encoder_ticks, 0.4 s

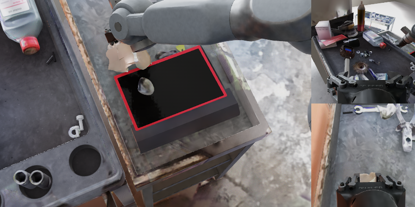R joints -165 -87 81 60 141 -18 33, 623 19 -156, 40 9 -91, 24 -97 0, 36. L joints 143 -53 -112 -121 -53 35 52, 291 455 174, 73 -33 -59, -38 -92 5, 102. Camera 79 25 865, 31 -6 -95, -18 -98 0
167,1054,2974,2736,3653,1848,2424,36,3678,1441,773,666,1443,2442,2644,102

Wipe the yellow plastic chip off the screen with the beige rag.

158,1044,2970,2699,3651,1805,2399,0,3678,1441,773,666,1443,2442,2644,102
